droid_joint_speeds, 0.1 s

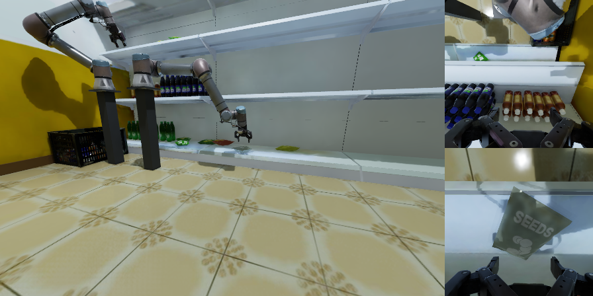R joints 13 4 57 -156 -67 -74, 400 -881 -884, 41 -1 -91, 1 100 0, 87. L joints 50 -146 113 -78 -72 -36, 262 271 -36, 47 1 -88, 0 100 1, 87. Camera -991 -1208 -608, 91 35 -23, 36 -93 0

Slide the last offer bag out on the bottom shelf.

[0.04, 0.05, -0.12, 0.06, -0.02, 0.06, 0.00, 0.00, 0.00, 0.00, 0.00, 0.00, 0.00, 0.00]
